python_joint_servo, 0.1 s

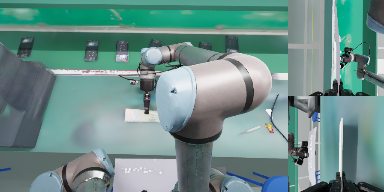R joints 105 -51 91 -71 -76 98, 335 -13 32, -87 0 -50, 50 0 -87, 3. L joints -61 -48 118 -71 -62 -89, -34 -11 18, 100 0 0, 0 0 100, 4. Camera 104 -7 765, 40 1 -92, 2 -100 0
right.servo_j([1.838, -0.886, 1.585, -1.243, -1.334, 1.719])
right.gripper.move(0.003)
left.servo_j([-1.068, -0.833, 2.064, -1.234, -1.076, -1.558])
left.gripper.move(0.004)

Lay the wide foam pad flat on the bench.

right.gripper.move(0.002)
left.servo_j([-1.066, -0.830, 2.067, -1.238, -1.074, -1.558])
left.gripper.move(0.000)
